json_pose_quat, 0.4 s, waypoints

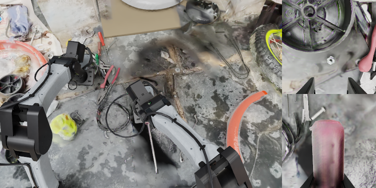R 306 -72 97, 29 4 -96, 16 -99 1, 25. L 465 184 71, 28 -3 -96, -5 -100 2, 36. Camera 51 -50 859, 40 0 -91, -1 -100 0
{"right": {"position": [0.306, -0.072, 0.097], "rotation": [0.008, -0.986, -0.081, -0.146], "gripper": 0.025}, "left": {"position": [0.465, 0.184, 0.071], "rotation": [0.013, 0.990, -0.025, 0.141], "gripper": 0.036}}

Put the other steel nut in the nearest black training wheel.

{"right": {"position": [0.296, -0.132, 0.097], "rotation": [-0.003, -0.988, 0.002, -0.153], "gripper": 0.000}, "left": {"position": [0.475, 0.179, 0.026], "rotation": [0.008, 0.997, 0.018, 0.070]}}
